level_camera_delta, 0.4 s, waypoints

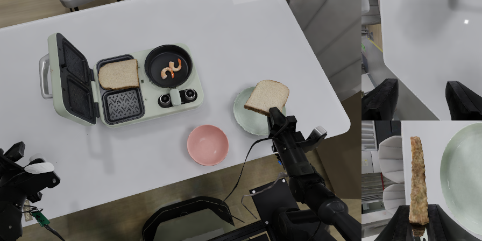R 264 633 220, -13 33 94, 6 95 -32, 12. L -387 567 87, -29 63 72, 22 77 -60, 48. Camera 763, -1 95 31, 100 1 0

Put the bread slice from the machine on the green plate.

R506518498493503501499 L500500500500500500501
